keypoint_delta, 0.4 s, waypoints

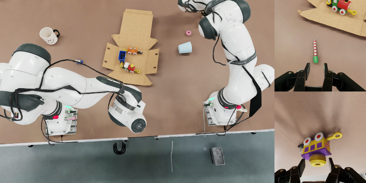R 523 1065 961, 69 72 -10, 14 0 99, 60. L -80 1063 248, -22 86 46, 96 10 27, 38. Camera 1139, -1 95 31, 100 1 0

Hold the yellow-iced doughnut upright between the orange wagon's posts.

R501501501501498496502497505 L492507489496494510508504500
